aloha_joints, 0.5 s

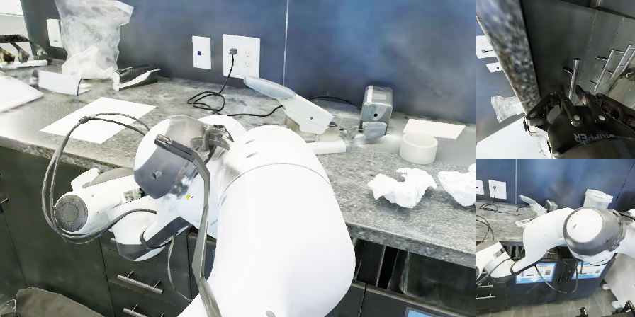R joints 28 86 40 -59 -137 138 34, 587 643 -103, 79 30 -54, -56 0 -83, 35. Camera -143 -21 571, 78 38 -49, 43 -90 0
[0.484, 1.500, 0.704, -1.024, -2.394, 2.408, 0.592, 0.40]

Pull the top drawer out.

[0.495, 1.509, 0.695, -0.995, -2.346, 2.421, 0.543, 0.40]
